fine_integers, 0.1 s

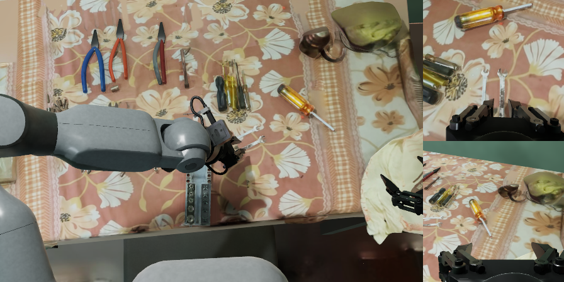R 294 -443 182, 72 31 -61, 39 -92 -1, 89. L 390 -125 35, 22 -45 -86, -90 -43 0, 23. Camera 112 -40 1167, 25 -1 -97, -5 -100 0
29350,-44348,18232,-26166,-5255,-12771,8940,38993,-12491,3485,23575,-14939,6368,2346

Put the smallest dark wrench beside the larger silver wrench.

29350,-44348,18232,-26166,-5255,-12771,8940,38347,-11325,6541,23544,-14937,6346,2416
